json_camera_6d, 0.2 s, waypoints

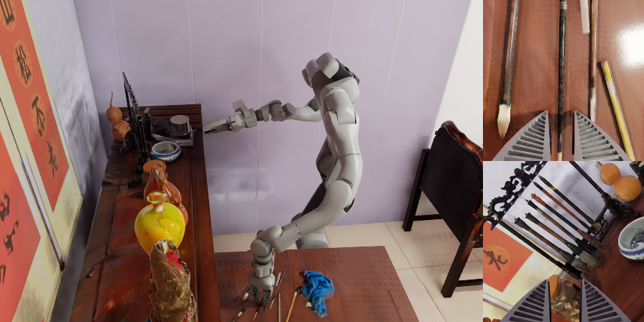R -161 -142 1978, -96 28 3, 11 27 95, 37. L 82 574 1753, 1 83 56, 92 21 -33, 28. Camera 1486, 0 -83 -56
{"right": {"position": [-0.161, -0.142, 1.978], "rotation": [-0.259, -0.920, 0.295, 0.113, 0.275, 0.955], "gripper": 0.037}, "left": {"position": [0.082, 0.574, 1.753], "rotation": [0.389, -0.519, 0.761, 0.921, 0.212, -0.326], "gripper": 0.028}}

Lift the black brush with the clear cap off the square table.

{"right": {"position": [-0.161, -0.142, 1.978], "rotation": [-0.260, -0.920, 0.294, 0.114, 0.273, 0.955], "gripper": 0.037}, "left": {"position": [0.081, 0.578, 1.757], "rotation": [0.390, -0.521, 0.759, 0.921, 0.217, -0.325], "gripper": 0.027}}
